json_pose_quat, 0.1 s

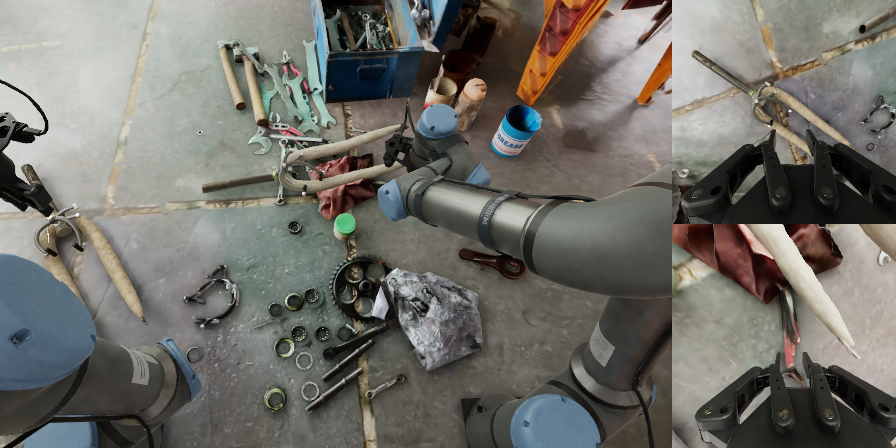R 592 -264 5, 13 -6 -99, 89 -42 15, 35. L 427 570 181, -1 0 -100, -26 -97 1, 48. Camera 12 -6 880, 47 -4 -88, -2 -100 4
{"right": {"position": [0.592, -0.264, 0.005], "rotation": [0.061, 0.843, 0.533, 0.041], "gripper": 0.035}, "left": {"position": [0.427, 0.570, 0.181], "rotation": [0.002, 0.992, -0.129, -0.004], "gripper": 0.048}}

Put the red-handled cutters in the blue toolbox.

{"right": {"position": [0.593, -0.265, -0.001], "rotation": [0.061, 0.843, 0.533, 0.040], "gripper": 0.036}, "left": {"position": [0.427, 0.571, 0.181]}}
